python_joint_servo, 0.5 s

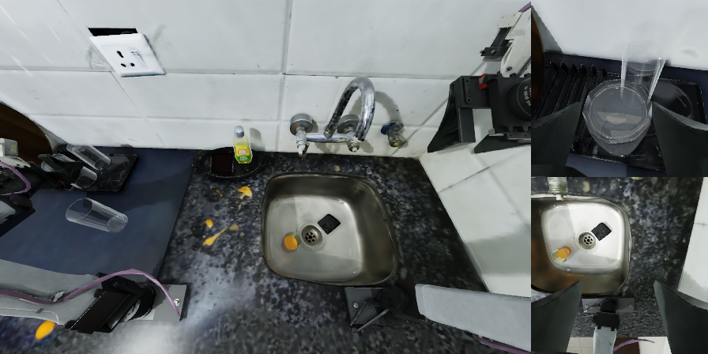R joints -11 87 110 -88 -4 -10, 274 -356 297, 43 0 -90, 0 -100 0, 87. L joints 58 112 53 41 49 14, 354 644 96, 97 13 -20, 13 -99 -1, 86. Camera 53 2 543, 51 1 -86, 1 -100 0
right.servo_j([-0.191, 1.514, 1.928, -1.544, -0.075, -0.168])
right.gripper.move(0.087)
left.servo_j([1.010, 1.950, 0.933, 0.708, 0.848, 0.249])
left.gripper.move(0.086)

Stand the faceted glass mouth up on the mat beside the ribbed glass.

left.servo_j([1.009, 1.992, 0.937, 0.704, 0.843, 0.247])
left.gripper.move(0.087)
